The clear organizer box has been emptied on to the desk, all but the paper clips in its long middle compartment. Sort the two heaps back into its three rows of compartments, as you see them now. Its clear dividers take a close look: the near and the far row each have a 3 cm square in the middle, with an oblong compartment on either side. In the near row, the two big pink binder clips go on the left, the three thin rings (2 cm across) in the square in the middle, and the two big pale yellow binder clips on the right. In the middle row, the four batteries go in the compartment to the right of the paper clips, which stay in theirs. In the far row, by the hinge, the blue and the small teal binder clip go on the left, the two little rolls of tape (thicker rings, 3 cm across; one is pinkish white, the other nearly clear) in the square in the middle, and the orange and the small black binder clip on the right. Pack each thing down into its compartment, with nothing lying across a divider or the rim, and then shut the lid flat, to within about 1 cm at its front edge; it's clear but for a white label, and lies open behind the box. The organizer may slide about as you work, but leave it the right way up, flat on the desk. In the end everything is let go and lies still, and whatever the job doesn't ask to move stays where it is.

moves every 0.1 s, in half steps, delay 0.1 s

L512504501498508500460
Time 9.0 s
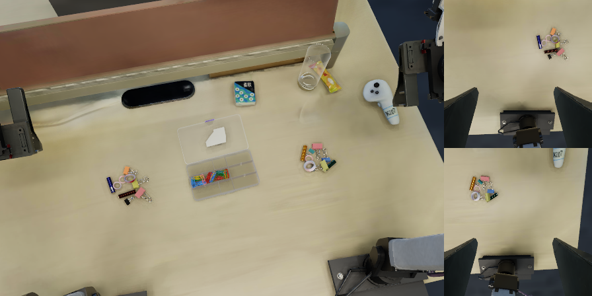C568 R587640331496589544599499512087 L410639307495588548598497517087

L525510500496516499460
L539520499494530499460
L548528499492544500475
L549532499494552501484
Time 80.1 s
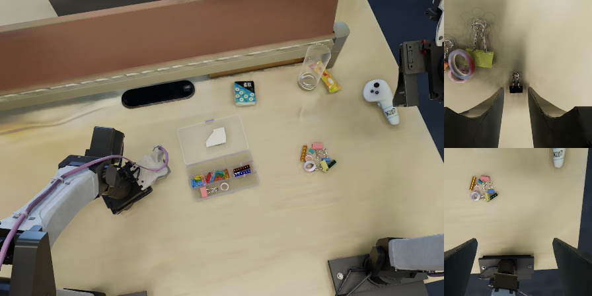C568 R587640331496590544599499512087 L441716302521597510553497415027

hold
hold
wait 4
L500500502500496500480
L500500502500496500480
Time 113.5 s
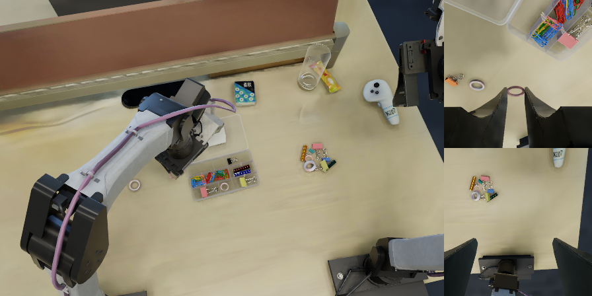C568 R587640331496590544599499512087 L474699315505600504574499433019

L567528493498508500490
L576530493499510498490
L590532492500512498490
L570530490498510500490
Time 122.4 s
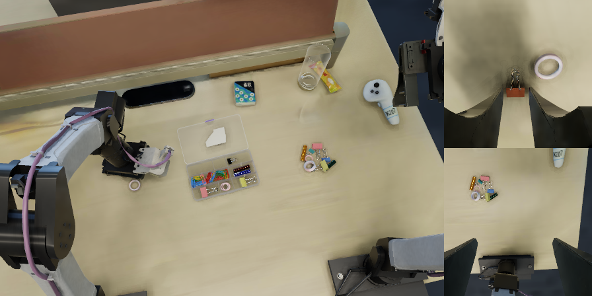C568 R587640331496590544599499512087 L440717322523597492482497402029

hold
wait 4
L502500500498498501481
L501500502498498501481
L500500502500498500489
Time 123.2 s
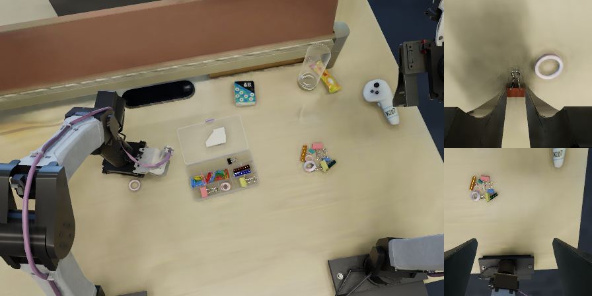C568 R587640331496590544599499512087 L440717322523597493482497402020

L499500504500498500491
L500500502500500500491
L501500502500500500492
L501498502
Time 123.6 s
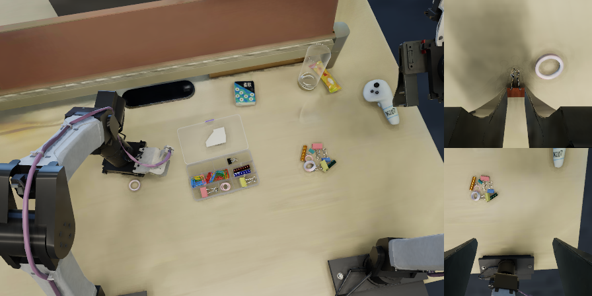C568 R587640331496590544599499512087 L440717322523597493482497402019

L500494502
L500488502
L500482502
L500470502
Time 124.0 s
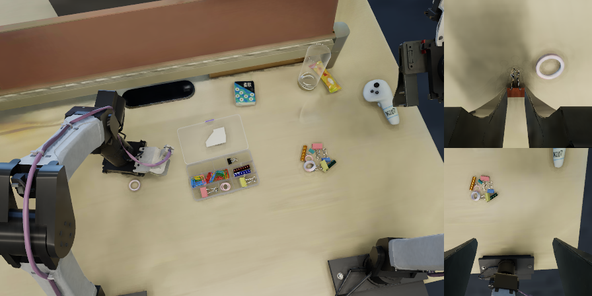C568 R587640331496590544599499512087 L440717322523597492482496402019

L501456506
L501436513
L501420515508500500490
L500418516510500500490
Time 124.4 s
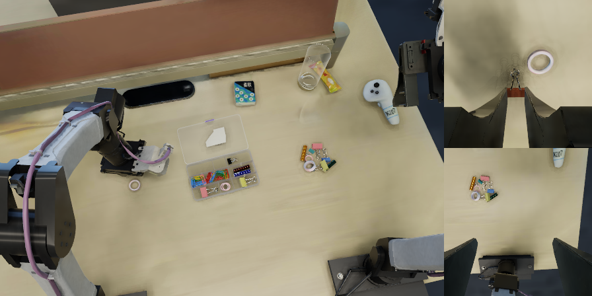C568 R587640331496590544599499512087 L440713320523596487482491402019

L502420519515500499490
L500434518516500500490
L500448516516500500490
L501456513515500499490
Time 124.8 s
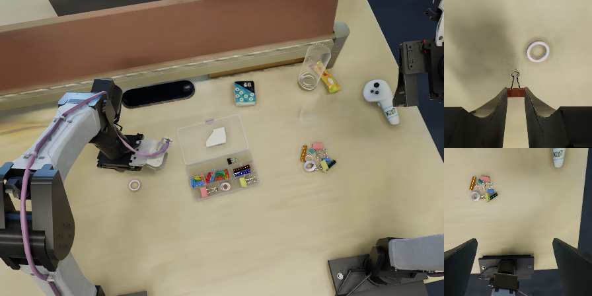C568 R587640331496590544599499512087 L440708321523596487482491402019

L500460510512500501490
L500460510512500501490
L499460512513500499490
L499464512512500501490
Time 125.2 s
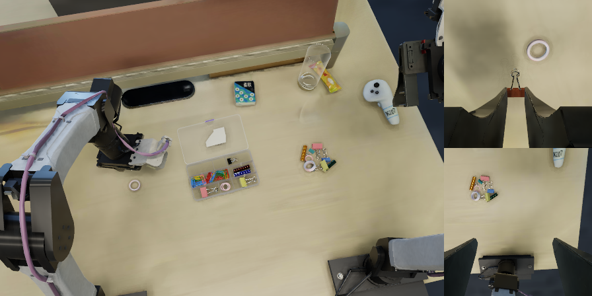C568 R587640331496590544599499512087 L440706321523597488482492402019

L501476506508500500490
L500492500
hold
hold
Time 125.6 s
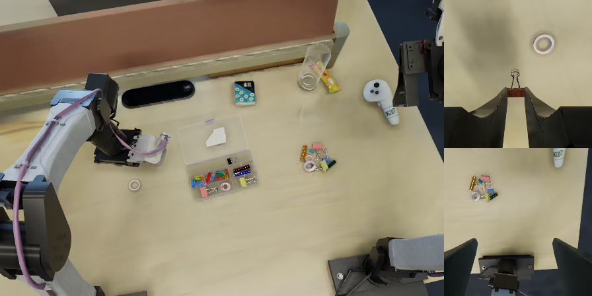C568 R587640331496590544599499512087 L440702323523597493482497402019

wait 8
L511502498500498500490
L522500501500494498490
L551498504500488498490
L575496505501484496490
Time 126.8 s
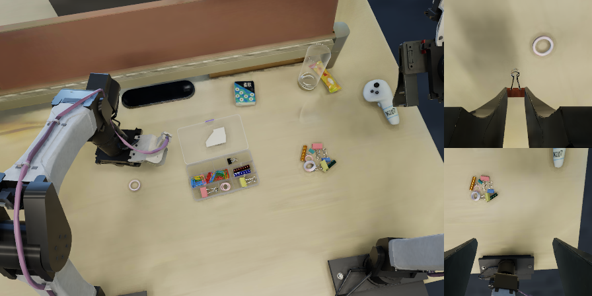C568 R587640331496590544599499512087 L442702322523597493484497401019

L590494511503482495490
L592494511504480493490
L587494514504480493490
L590494517504480493490
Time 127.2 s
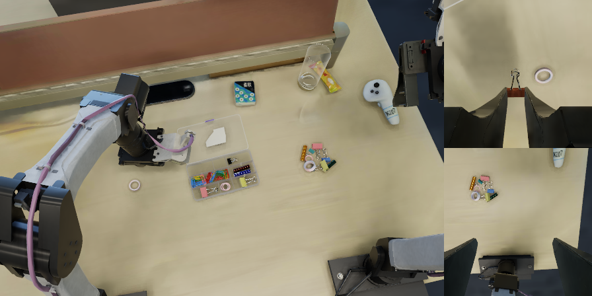C568 R587640331496590544599499512087 L455702322524597495489498401019

L593494522504480493490
L592500522504480493490
L590510519499480494490
L591516515499480496490
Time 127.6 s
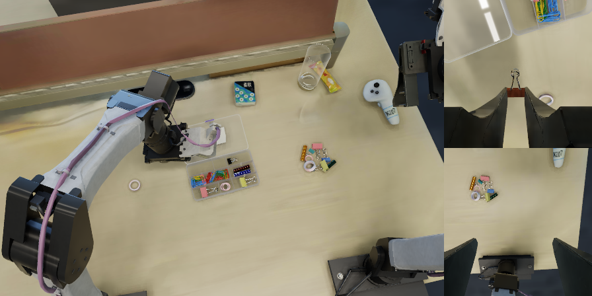C568 R587640331496590544599499512087 L469700324527596501497502400019

L589516517499482496490
L589514517501480496490
L588516521500480498490
L584518520502480499490
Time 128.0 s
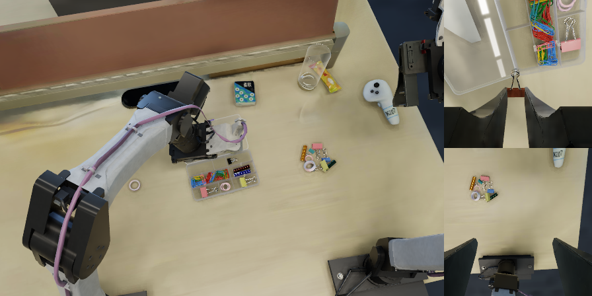C568 R587640331496590544599499512087 L483700325529596504504503400019

L586522520502480500490
L586522520502480500490
L585524522502480500490
L575528520504482501490
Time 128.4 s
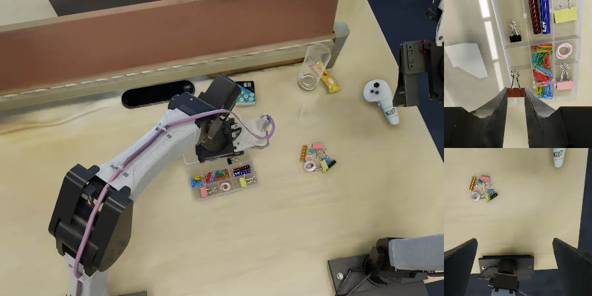C568 R587640331496590544599499512087 L497701327530595507511503401019

L565530521504482501490
L553530519504484501490
L545530519504486501490
L537526517504490501490
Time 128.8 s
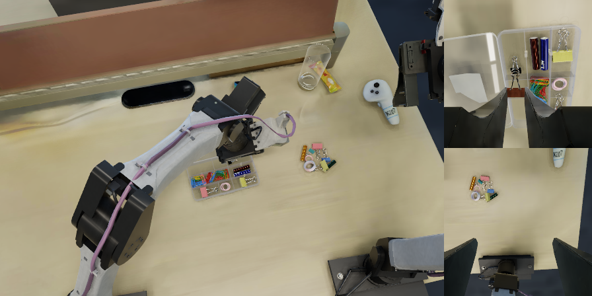C568 R587640331496590544599499512087 L507704328530595510518504402019

L529528515504492501490
L521530515503494503490
L515534514501494502490
L515536514501494502490
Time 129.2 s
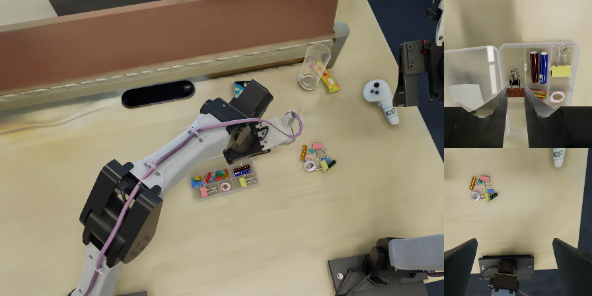C568 R587640331496590544599499512087 L510706328531594512522505403019

L515536514
L514538511
L510534509
L509530506
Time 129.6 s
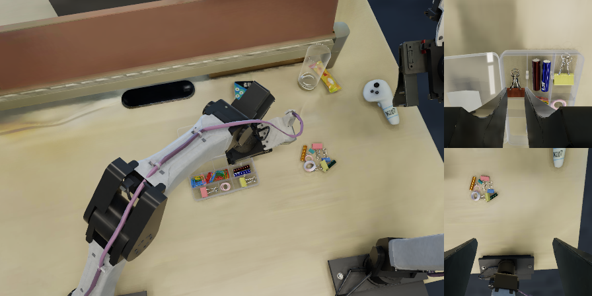C568 R587640331496590544599499512087 L512708329531594513524505403019

L507526506
L507526506
L507526506
L504526507
L505522505
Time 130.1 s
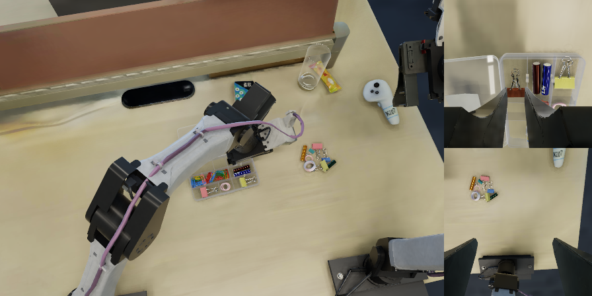C568 R587640331496590544599499512087 L512709329531594513524505403019

L503508507
L504498507
L503498505
hold
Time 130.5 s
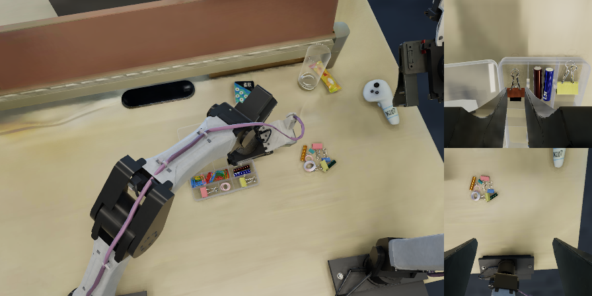C568 R587640331496590544599499512087 L512711330529595513524506403019

hold
hold
L500500500502498500514
L500500500502498500510
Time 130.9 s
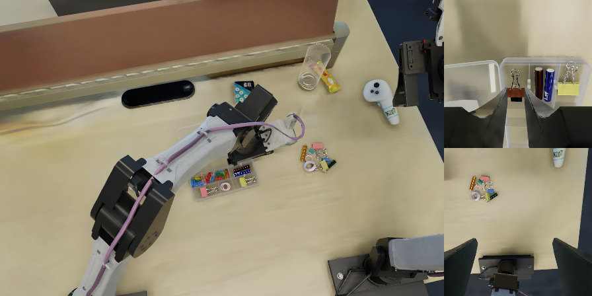C568 R587640331496590544599499512087 L512711330529595513524506403020

L499500498500500500506
L497502497
L497502497
L497502497
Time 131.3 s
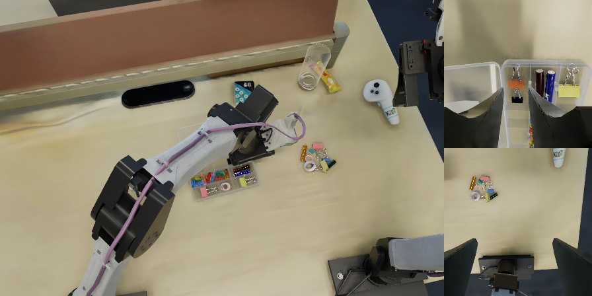C568 R587640331496590544599499512087 L513711330529595514524507403028

L497502497
L497498497
L497496497
L497490497
L499484498
L495476497498494501500
L492466498497490503500
L473456500499480506500
L454454502498472508500
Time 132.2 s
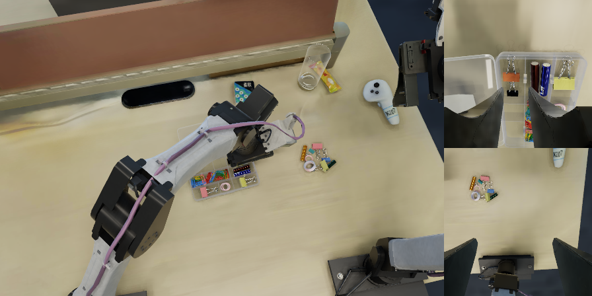C568 R587640331496590544599499512087 L511710328526596511527504404028

L432456494498470508500
L417450495501468506500
L413450494501470506500
L410458489501472506510
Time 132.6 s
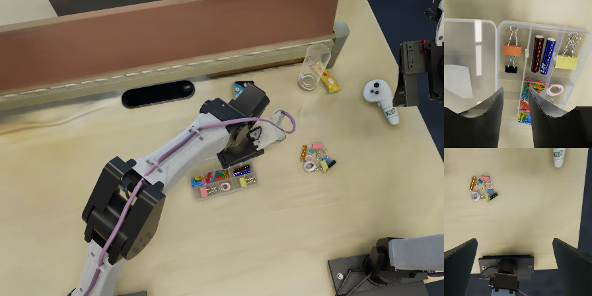C568 R587640331496590544599499512087 L502708326519598511538502408028

L408470482498474508510
L408474480496476507506
L405474484496474507500
L404476481496474507500
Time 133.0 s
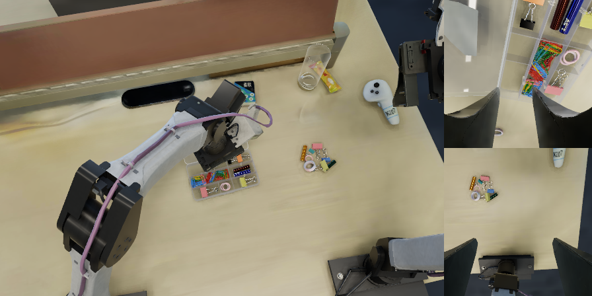C568 R587640331496590544599499512087 L489706324514599510550502413037

L406478480496476507500
L407480478494476507500
L407482476494476507500
L409484477494476507500
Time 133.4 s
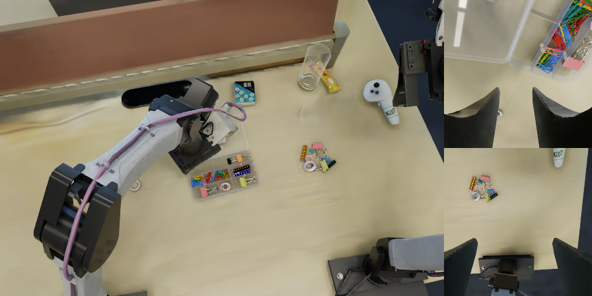C568 R587640331496590544599499512087 L475705322509599507560500420037

L409488477494476507500
L407490476494476507500
L409492475494476507500
L416494474494478507500
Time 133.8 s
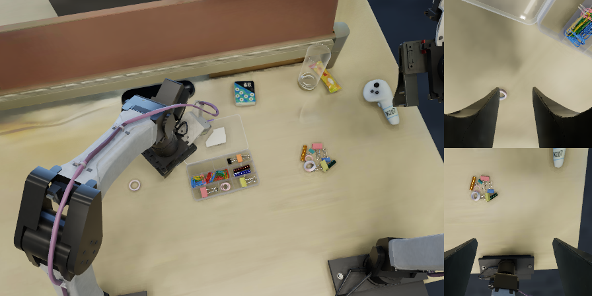C568 R587640331496590544599499512087 L461706319506600504570499428037

L429496477494480507500
L439498480495482505500
L449496482495486505500
L457494482497488503500
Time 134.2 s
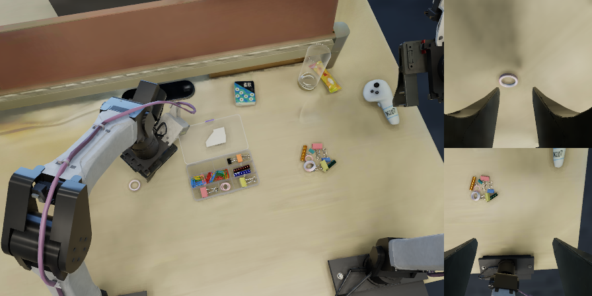C568 R587640331496590544599499512087 L451708317503600500577498436037

L469500484497490503500
L479504485497492503500
L482504488497492503500
L482508488497492503500
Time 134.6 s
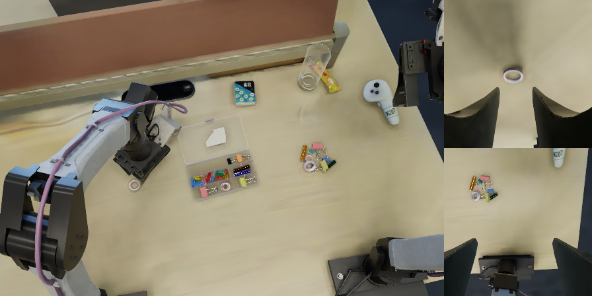C568 R587640331496590544599499512087 L448709316502600498579497439037

L482514490497490503500
L484518490497490503500
L486516490495492503500
L486512489495494503500
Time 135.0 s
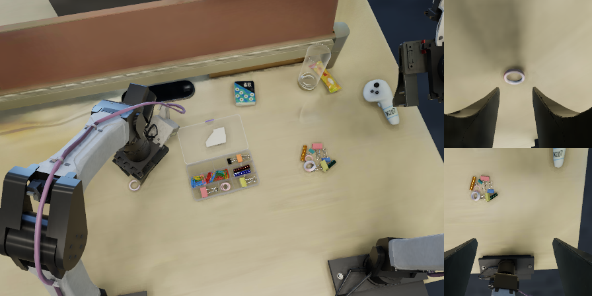C568 R587640331496590544599499512087 L447710316502600499581498441037

L486512489495496503500
L486510489495496503500
L486508489495496503500
L486510489495496503500
L490508489
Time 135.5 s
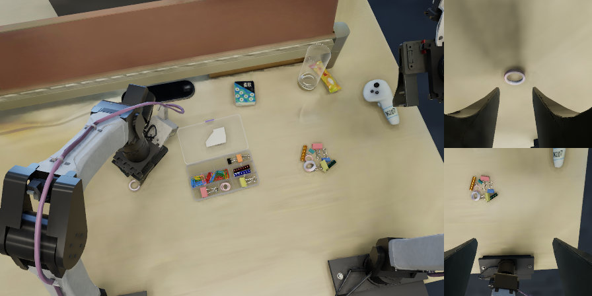C568 R587640331496590544599499512087 L446710316502600498582498442037

L494506492
L499502498
hold
hold
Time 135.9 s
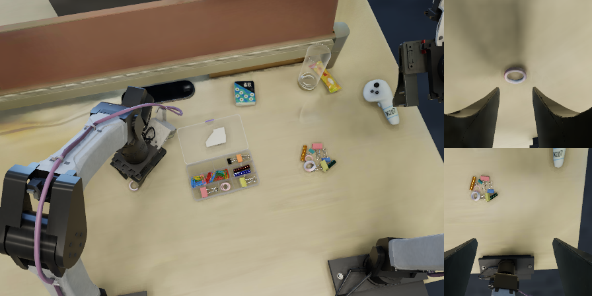C568 R587640331496590544599499512087 L445711315501600496582498443037

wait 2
L500506498
L499514498
L499524498
L499532498
L499530498
L499526496
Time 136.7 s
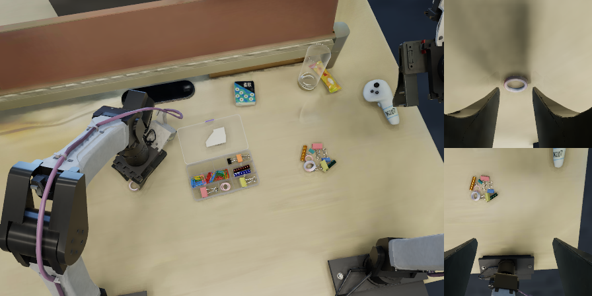C568 R587640331496590544599499512087 L445715314501600497583498444037

L500514500
L501506502
L501504502
L501504502
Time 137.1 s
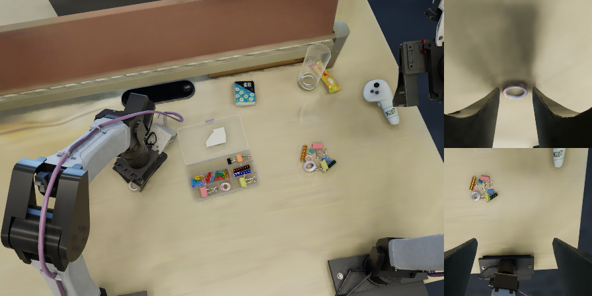C568 R587640331496590544599499512087 L445718314500600496583498444037

L501504502
L501504502
L501504502
L501504502
L501504502500502500481
L501504502500502500481
L502502500500502498489
L504502501500502498492
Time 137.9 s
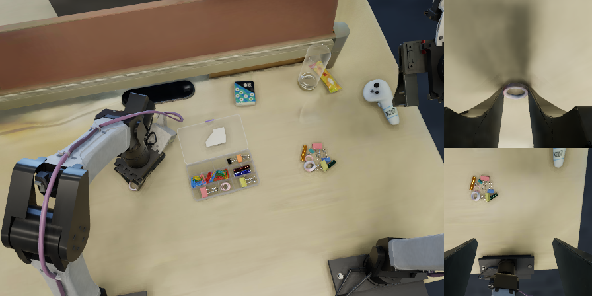C568 R587640331496590544599499512087 L445718314500600497583498444028

L502502500500500498492
L502502500500500498492
L502500500
L502496500
L502490500
L502484500
L501470502
L501456502
L503434507
L506412520507500497490
L506408526511500496490
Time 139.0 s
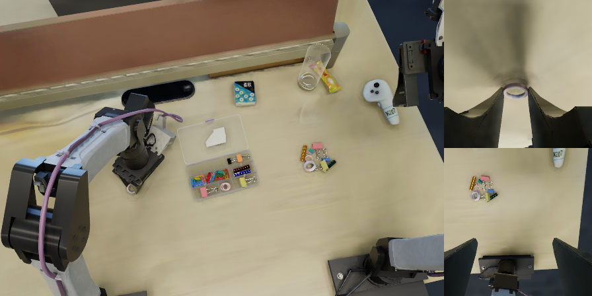C568 R587640331496590544599499512087 L444715312498600491583496444027

L508412529515500495490
L507430522515500495490
L506444520515500495490
L505452515514500495490
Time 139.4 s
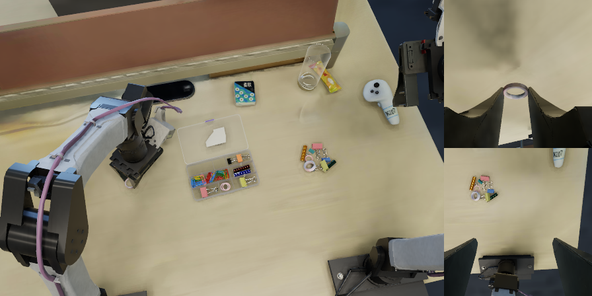C568 R587640331496590544599499512087 L444709313498600491583496444027

L505454515513500497490
L505454515513500497490
L505454515513500497490
L505462515511500496490
L504478509507500497490
